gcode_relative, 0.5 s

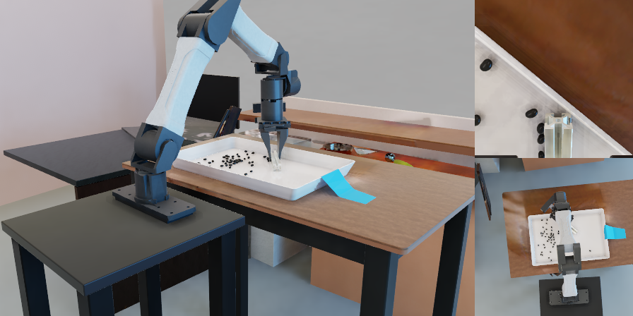R 370 -16 24, 1 -3 -100, 71 -70 3, 16. Camera -488 -714 336, 69 67 -28, 69 -72 0

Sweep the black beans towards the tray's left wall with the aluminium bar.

G91 G1 X-6.3 Y54.6 Z-6.2 A0.2 B1.1 C-18.9 S0.0
